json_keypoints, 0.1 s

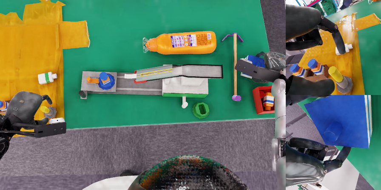R 498 -451 32, 19 12 -98, 96 -23 15, 78, tips 24 95 145, 37 154 158, 23 95 76, -2 102 77, -25 106 74. L 308 335 133, 6 -16 -99, -98 16 -9, 46, tips 48 -118 122, 49 -138 149, 20 -97 66, 0 -104 68, -17 -108 66. Camera 145 9 985, 24 0 -97, -1 -100 0
{"right": {"points": [476.3, -465.2, 148.5, 451.3, -439.1, 24.0, 545.7, -461.9, 39.1], "thumb": [24.4, 94.8, 145.2], "index": [37.1, 153.6, 157.8], "middle": [22.7, 95.4, 75.8], "ring": [-2.4, 101.6, 77.4], "little": [-24.8, 105.6, 74.0]}, "left": {"points": [300.8, 353.7, 251.1, 275.6, 340.0, 130.0, 340.7, 329.5, 135.7], "thumb": [48.3, -118.4, 121.6], "index": [48.6, -138.0, 149.1], "middle": [20.3, -97.4, 66.0], "ring": [0.2, -104.3, 67.6], "little": [-16.5, -108.3, 65.7]}}

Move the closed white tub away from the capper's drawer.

{"right": {"points": [477.7, -465.3, 149.9, 446.3, -437.7, 24.4, 553.2, -463.4, 41.3], "thumb": [24.2, 86.5, 148.8], "index": [37.1, 154.1, 157.8]}, "left": {"points": [300.8, 353.8, 251.1, 273.9, 340.4, 129.8, 342.5, 329.3, 135.8], "thumb": [48.2, -118.5, 121.5], "ring": [0.2, -104.3, 67.5]}}
